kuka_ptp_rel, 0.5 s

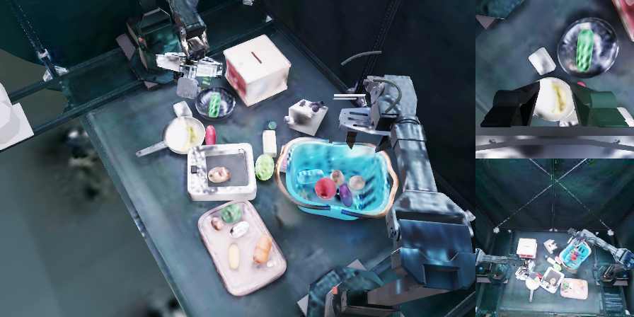R joints -39 -6 13 0 79 3, 205 -207 205, 5 5 -100, -75 66 -1, 55. L joints 0 -12 33 -5 74 39, -13 218 140, -8 10 -99, 78 -62 -12, 42. Camera -302 -458 957, 28 43 -86, 84 -54 0

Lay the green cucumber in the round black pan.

R: GRIP(55.2)
L: PTP_REL {A1 -1.28, A2 -0.34, A3 -0.36, A4 -0.11, A5 0.62, A6 -1.43}
